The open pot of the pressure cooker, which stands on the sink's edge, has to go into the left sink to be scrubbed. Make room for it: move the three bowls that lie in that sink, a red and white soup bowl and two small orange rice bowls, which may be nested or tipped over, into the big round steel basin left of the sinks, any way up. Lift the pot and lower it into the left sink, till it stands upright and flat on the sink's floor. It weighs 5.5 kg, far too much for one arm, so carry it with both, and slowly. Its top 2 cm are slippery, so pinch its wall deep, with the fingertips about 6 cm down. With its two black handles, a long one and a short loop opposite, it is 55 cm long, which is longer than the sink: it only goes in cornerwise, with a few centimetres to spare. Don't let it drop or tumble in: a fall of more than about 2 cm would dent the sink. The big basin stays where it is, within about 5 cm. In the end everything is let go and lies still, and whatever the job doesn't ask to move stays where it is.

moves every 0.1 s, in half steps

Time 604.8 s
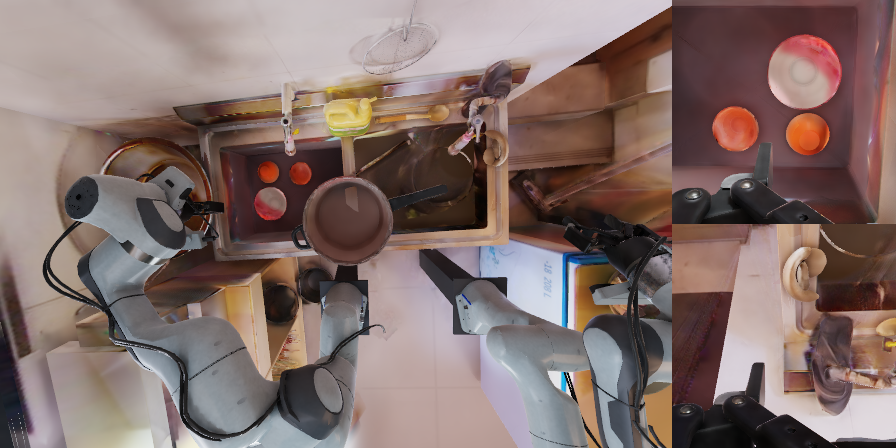C598 R628664241496588547400498495087e621618091 L388683240501599486400500491088e466595160

hold
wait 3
L502518500
L504538502
L504568504500498502500
L503592508500492504500
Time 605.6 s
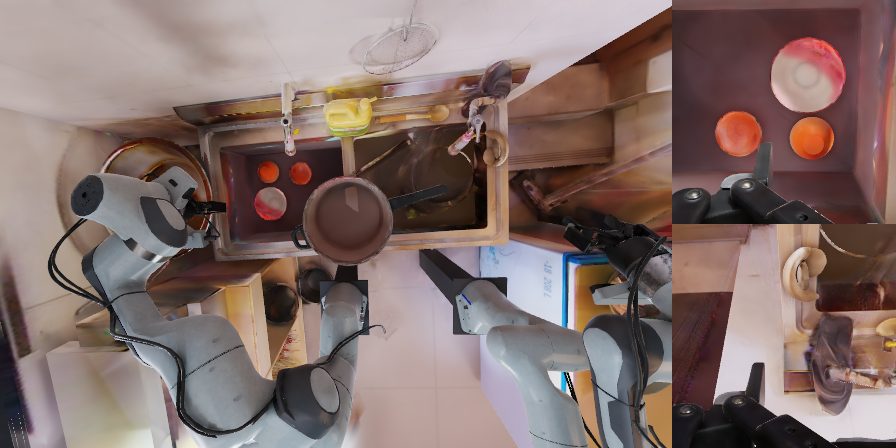C598 R628664241496588547400498495087e621618091 L389685240502599485400501492088e465595160

L503606514501488506500
L504612518501482508500
L506612521501476512500
L506612521501472512500
L506586517503476512500
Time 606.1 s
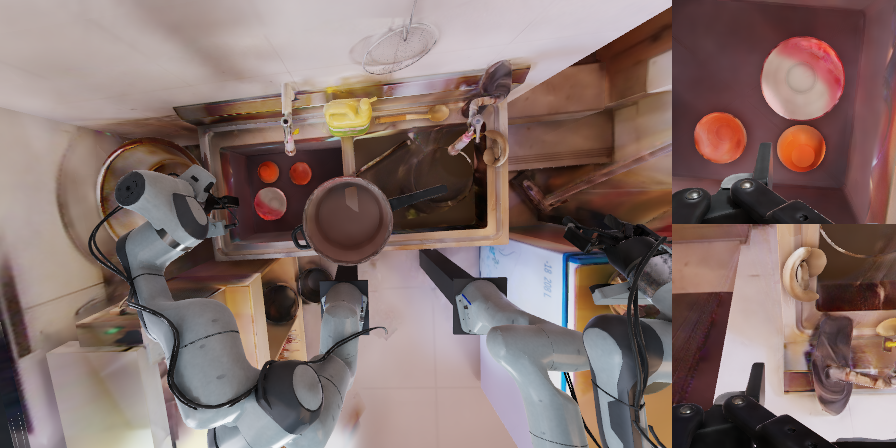C598 R628664241496588547400498495087e621618091 L389703241500599483401498484088e457598161

L505586515503476512500
L503590514503474512500
L503600514501472514500
L505586515503476510500
L507590515503476510490
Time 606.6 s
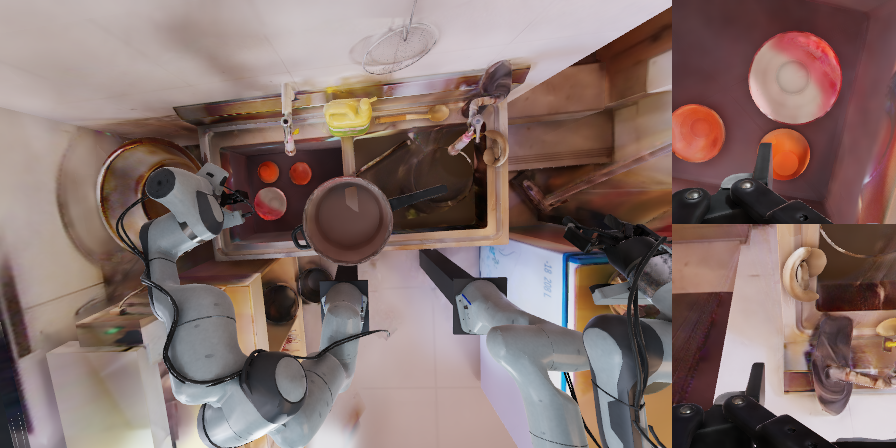C598 R628664241496588547400498495087e621618091 L390719243497598482405492471086e449602164

L505592515503474510490
L503600514503472512493
L505584515503476510500
L507588515503476510490
L506592517503474512490
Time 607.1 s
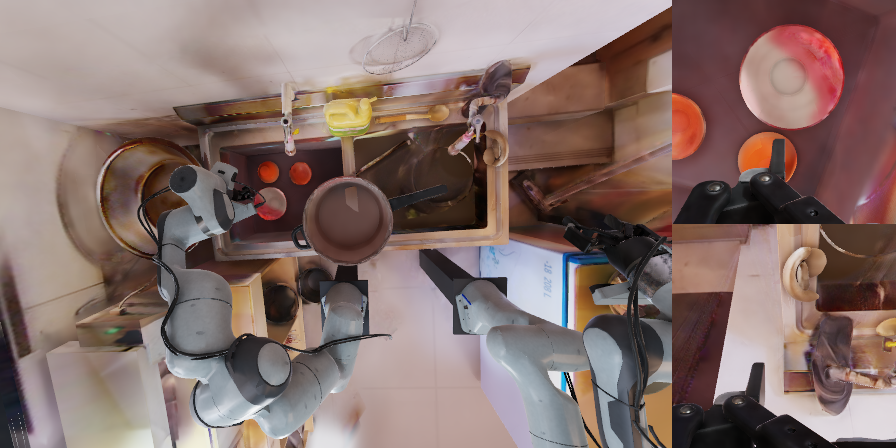C598 R628664241496588547400498495087e621618091 L390734244495598480410487459071e442607167

L506600517503472512493
L508582517503476510500
L508584519503476510489
L504586522503474510489
L502594526503472512493
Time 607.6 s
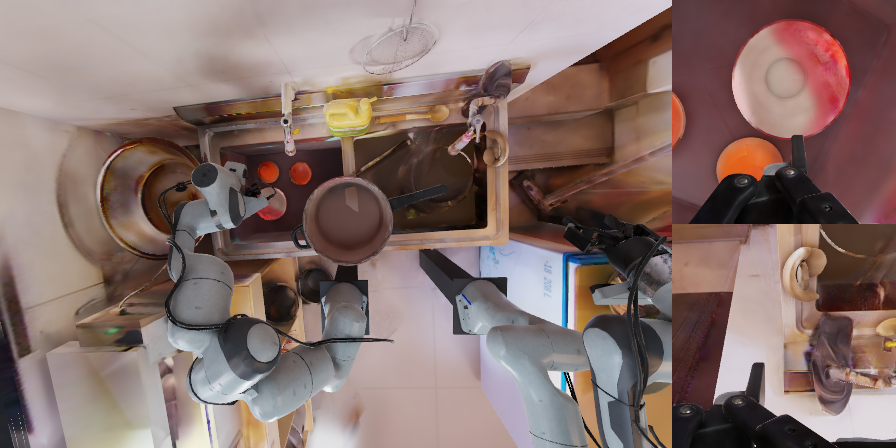C598 R628664241496588547400498495087e621618091 L391749245492597477417481448056e436614173

L502578524505476511500
L505584529505476511488
L507586533505474511487
L509594537505472513489
L509576535505478511500
